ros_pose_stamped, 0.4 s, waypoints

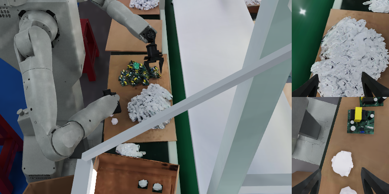R 263 -103 35, -13 43 -90, 96 28 0, 57. L 513 82 163, 13 -78 -61, -99 -17 0, 62. Camera 454 -1288 1386, 0 69 -72, 100 0 0
right_pose: {position: {x: 0.2629, y: -0.1027, z: 0.0348}, orientation: {x: -0.583, y: -0.780, z: -0.137, w: 0.183}}
right_gripper: {position: 0.0571}
left_pose: {position: {x: 0.5126, y: 0.0820, z: 0.1627}, orientation: {x: 0.688, y: -0.578, z: 0.335, w: 0.284}}
left_gripper: {position: 0.0619}

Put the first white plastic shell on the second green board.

right_pose: {position: {x: 0.2607, y: -0.0905, z: 0.0139}, orientation: {x: -0.583, y: -0.780, z: -0.139, w: 0.182}}
right_gripper: {position: 0.0582}
left_pose: {position: {x: 0.5127, y: 0.0821, z: 0.1626}, orientation: {x: 0.687, y: -0.578, z: 0.335, w: 0.284}}
left_gripper: {position: 0.0624}
